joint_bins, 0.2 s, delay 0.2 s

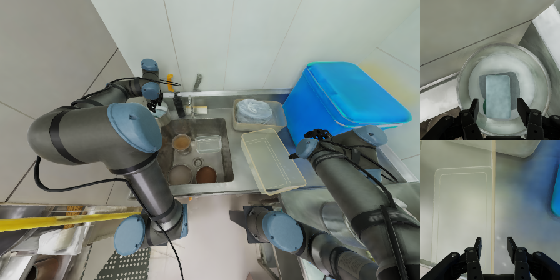R joints -113 -80 -131 -55 102 -35, 322 -500 128, 18 16 -97, 23 -97 -12, 47. L joints -79 -119 -82 -64 104 -57, 693 350 142, 5 28 -96, 93 -35 -5, 67. Camera 78 -10 753, 50 -1 -87, -2 -100 0

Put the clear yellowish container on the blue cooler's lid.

129 126 127 130 128 129 98 128 127 127 130 128 128 194
